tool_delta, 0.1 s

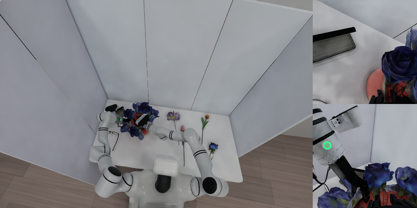R -141 1154 582, -59 54 60, 68 -6 73, 28. L -207 1204 577, 33 89 33, 92 -38 11, 21. Camera 1361, 1 85 53, 100 -1 0

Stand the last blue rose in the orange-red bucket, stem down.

R500502485499501500502 L500500500500500500479
